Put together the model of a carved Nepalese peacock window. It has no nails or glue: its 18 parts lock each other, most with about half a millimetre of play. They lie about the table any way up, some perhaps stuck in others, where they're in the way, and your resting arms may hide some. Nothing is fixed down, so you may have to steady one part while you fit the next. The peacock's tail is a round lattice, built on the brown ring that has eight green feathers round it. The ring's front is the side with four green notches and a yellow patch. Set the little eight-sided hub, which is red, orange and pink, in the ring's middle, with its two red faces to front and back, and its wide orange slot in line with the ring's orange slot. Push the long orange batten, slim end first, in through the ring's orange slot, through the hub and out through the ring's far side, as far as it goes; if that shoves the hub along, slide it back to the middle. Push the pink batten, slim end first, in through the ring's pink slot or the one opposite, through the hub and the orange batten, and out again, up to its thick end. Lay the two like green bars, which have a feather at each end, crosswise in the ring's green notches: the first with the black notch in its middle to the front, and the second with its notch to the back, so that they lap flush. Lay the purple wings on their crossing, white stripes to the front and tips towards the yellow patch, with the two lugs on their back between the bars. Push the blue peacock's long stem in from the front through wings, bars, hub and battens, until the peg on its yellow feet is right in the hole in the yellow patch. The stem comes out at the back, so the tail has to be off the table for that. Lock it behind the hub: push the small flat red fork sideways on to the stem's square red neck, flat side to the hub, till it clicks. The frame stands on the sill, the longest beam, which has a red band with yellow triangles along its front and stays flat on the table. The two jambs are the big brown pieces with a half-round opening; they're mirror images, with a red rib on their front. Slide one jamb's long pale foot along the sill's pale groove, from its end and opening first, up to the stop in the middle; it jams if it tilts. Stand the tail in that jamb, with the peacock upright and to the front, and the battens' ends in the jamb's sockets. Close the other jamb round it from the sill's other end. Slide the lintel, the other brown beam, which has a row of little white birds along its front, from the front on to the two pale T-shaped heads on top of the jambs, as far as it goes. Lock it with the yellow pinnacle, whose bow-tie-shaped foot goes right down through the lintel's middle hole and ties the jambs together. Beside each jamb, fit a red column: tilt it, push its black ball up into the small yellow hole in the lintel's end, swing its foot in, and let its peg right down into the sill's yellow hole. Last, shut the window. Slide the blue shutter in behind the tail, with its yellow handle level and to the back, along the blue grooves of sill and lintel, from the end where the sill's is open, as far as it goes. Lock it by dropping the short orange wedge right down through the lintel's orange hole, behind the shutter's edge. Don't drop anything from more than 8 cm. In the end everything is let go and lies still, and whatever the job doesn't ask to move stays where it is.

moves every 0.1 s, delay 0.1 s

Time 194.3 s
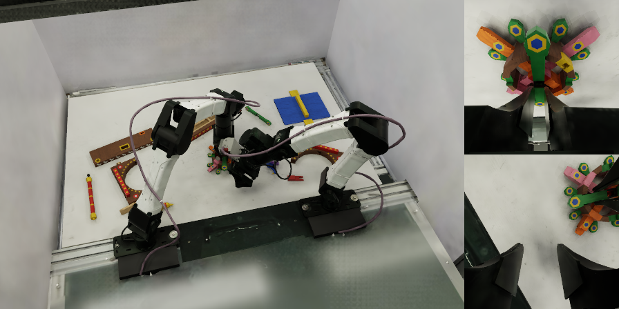C551 R504770438437576514523501597049 L492779467500600501600500501014

L500498500
hold
hold
hold
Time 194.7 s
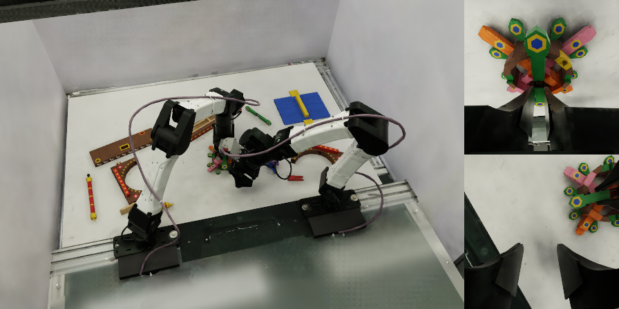C551 R504770438437576514523501597049 L492778467501600501600499501014

L500504500499500501490
L499507499498500501490
L499508499
L499508499
L499508499
L499508499
L499508499
L500508498
L500508498
L500507498
L499507499
L500505499
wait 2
